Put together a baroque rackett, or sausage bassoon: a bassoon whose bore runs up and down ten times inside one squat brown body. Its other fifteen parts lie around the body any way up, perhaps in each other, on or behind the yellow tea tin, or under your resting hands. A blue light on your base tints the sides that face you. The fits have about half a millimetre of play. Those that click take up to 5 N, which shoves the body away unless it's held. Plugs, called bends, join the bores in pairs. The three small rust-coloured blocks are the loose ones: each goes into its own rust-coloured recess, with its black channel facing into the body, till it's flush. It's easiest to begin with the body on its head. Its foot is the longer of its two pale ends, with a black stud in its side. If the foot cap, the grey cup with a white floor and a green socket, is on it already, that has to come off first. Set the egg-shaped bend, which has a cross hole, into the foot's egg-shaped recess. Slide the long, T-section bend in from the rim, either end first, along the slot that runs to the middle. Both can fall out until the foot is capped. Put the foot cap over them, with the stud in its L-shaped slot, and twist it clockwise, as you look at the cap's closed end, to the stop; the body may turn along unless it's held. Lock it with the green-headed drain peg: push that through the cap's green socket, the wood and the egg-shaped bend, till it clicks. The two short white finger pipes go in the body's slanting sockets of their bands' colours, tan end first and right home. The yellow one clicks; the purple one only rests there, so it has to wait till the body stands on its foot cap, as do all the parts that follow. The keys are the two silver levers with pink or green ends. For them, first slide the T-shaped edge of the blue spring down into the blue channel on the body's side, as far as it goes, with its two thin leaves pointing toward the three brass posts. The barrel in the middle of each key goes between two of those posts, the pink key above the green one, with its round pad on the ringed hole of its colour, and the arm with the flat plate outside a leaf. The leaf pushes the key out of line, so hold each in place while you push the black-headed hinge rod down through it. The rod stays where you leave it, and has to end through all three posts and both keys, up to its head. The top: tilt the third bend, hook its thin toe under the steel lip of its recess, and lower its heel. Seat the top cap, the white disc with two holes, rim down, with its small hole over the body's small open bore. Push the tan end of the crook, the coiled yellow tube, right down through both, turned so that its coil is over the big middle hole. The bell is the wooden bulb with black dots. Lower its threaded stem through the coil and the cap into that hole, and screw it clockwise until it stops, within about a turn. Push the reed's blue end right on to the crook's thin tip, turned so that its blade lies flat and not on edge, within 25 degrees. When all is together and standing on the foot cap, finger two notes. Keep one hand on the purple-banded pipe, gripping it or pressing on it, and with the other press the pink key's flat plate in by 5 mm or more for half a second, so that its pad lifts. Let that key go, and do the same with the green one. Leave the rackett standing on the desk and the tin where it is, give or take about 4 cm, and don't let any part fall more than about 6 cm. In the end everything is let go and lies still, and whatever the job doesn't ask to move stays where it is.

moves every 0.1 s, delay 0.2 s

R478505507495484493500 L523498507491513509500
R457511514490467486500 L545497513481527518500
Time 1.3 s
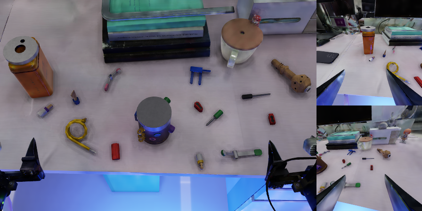C562 R566645313485533593599508513088 L424648309494528596600498506088

R442504519494455486500 L557488518482536522500
R439496522499452489500 L558487518484538522500
R438499521502450493500 L560492516484541521500
R437503519502449497500 L560495513484543519500
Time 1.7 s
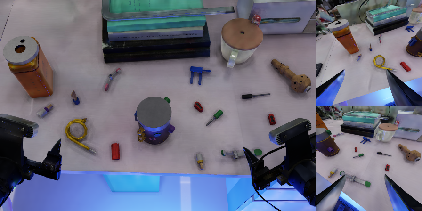C562 R549653317457553573586501550088 L439646314517551584594516471088

R435505517503449503500 L560496511485545517500
R434505516504449508500 L561495510485546515500
R438506511504451515500 L561496508485547512500
R442506508503454520500 L561496506485548510500
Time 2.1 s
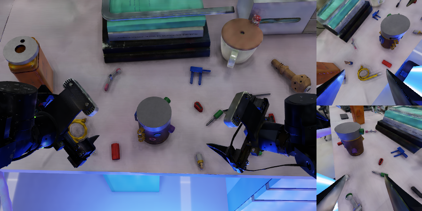C562 R525657323423555533540502591088 L462643322540574554559524423088

R454506502502471515500 L561495504485550507500
R463504497502487508500 L560494502484550504500
R479499498502496503500 L535496495489532502500
R491496501 L511499489493514500500
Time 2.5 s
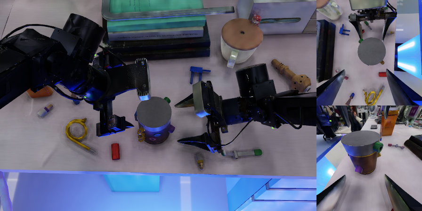C562 R506661325409540494495504600088 L486641330550586511502512401088

R498497502 L499496491497504499500
R499498502 L500496496
R499498501 L500497496
R499498501 L501497496
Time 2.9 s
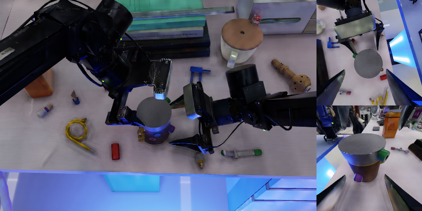C562 R502661325408539492493503600088 L492642330549587495482505402088

L501497497
L500498498
L500498499
hold
